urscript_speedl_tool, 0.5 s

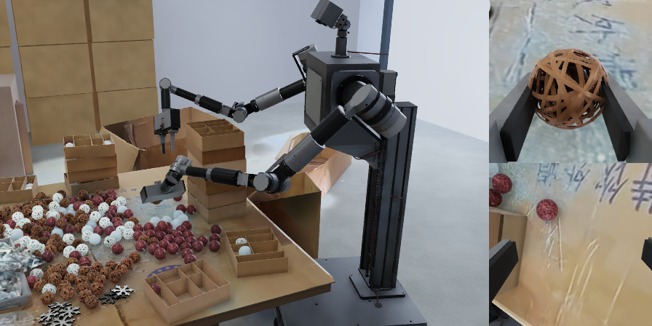R -331 696 2081, 6 87 -48, -62 41 67, 70. L -346 825 1834, -34 61 71, 90 0 43, 31. Camera 881, 0 34 94, 100 0 0

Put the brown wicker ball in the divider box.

speedl(in_tool([0.000, 0.000, 0.000, 0.00, 0.00, 0.00]), a=5) # right
rq_move(38) # right
speedl(in_tool([-0.075, -0.011, -0.246, -0.02, -0.47, 0.07]), a=5) # left
rq_move(174) # left
